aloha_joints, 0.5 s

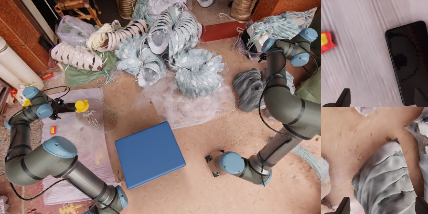R joints -132 -122 -68 -77 99 10, 479 -947 226, 14 7 -99, -78 -61 -15, 88. L joints -72 -133 -73 -67 91 -41, 732 511 57, -4 1 -100, 86 -51 -4, 87. Camera 117 -25 1172, 33 -13 -94, -36 -93 0
[-1.249, -2.324, -1.273, -1.173, 1.592, -0.716, 1.00, -2.298, -2.136, -1.195, -1.351, 1.735, 0.178, 1.00]

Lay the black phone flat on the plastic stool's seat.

[-1.319, -2.452, -1.039, -1.295, 1.584, -1.050, 0.99, -2.298, -2.136, -1.195, -1.351, 1.735, 0.178, 1.00]
